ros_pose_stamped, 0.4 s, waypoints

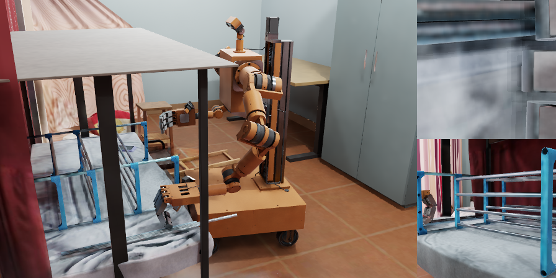R 321 -323 216, -5 99 12, -59 -12 80, 114, tips -130 -31 146, -225 -161 109, -204 -194 105, -174 -219 94. L 461 551 38, -8 -24 -97, 63 74 -23, 36, tips -134 61 127, -131 103 125, -106 129 125, -84 155 110. Base. Camera 582 2129 964, -17 -92 -34, -98 18 0
right_pose: {position: {x: 0.3207, y: -0.3230, z: 0.2163}, orientation: {x: -0.224, y: 0.626, z: 0.715, w: 0.217}}
right_gripper: {position: 0.1140}
right_thumb: {thumb_x: -0.1305, thumb_y: -0.0308, thumb_z: 0.1465}
right_index: {index_x: -0.2254, index_y: -0.1611, index_z: 0.1094}
right_middle: {middle_x: -0.2037, middle_y: -0.1942, middle_z: 0.1052}
right_ring: {ring_x: -0.1744, ring_y: -0.2192, ring_z: 0.0939}
left_pose: {position: {x: 0.4612, y: 0.5514, z: 0.0382}, orientation: {x: 0.339, y: 0.932, z: -0.126, w: 0.002}}
left_gripper: {position: 0.0356}
left_thumb: {thumb_x: -0.1343, thumb_y: 0.0614, thumb_z: 0.1270}
left_index: {index_x: -0.1309, index_y: 0.1034, index_z: 0.1252}
left_middle: {middle_x: -0.1060, middle_y: 0.1291, middle_z: 0.1249}
left_ring: {ring_x: -0.0840, ring_y: 0.1547, ring_z: 0.1097}
base: {forward: 0.0000, left: 0.0000, turn_left: 0.000}

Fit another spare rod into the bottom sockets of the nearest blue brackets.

right_pose: {position: {x: 0.3215, y: -0.3224, z: 0.2153}, orientation: {x: -0.224, y: 0.625, z: 0.715, w: 0.218}}
right_gripper: {position: 0.1136}
right_thumb: {thumb_x: -0.1312, thumb_y: -0.0314, thumb_z: 0.1460}
right_index: {index_x: -0.2249, index_y: -0.1608, index_z: 0.1097}
right_middle: {middle_x: -0.2034, middle_y: -0.1940, middle_z: 0.1053}
right_ring: {ring_x: -0.1740, ring_y: -0.2189, ring_z: 0.0942}
left_pose: {position: {x: 0.4612, y: 0.5514, z: 0.0342}, orientation: {x: 0.339, y: 0.932, z: -0.126, w: 0.006}}
left_gripper: {position: 0.0344}
left_thumb: {thumb_x: -0.1341, thumb_y: 0.0614, thumb_z: 0.1270}
left_index: {index_x: -0.1306, index_y: 0.1031, index_z: 0.1252}
left_middle: {middle_x: -0.1058, middle_y: 0.1288, middle_z: 0.1249}
left_ring: {ring_x: -0.0849, ring_y: 0.1554, ring_z: 0.1086}
base: {forward: 0.0000, left: 0.0000, turn_left: 0.001}
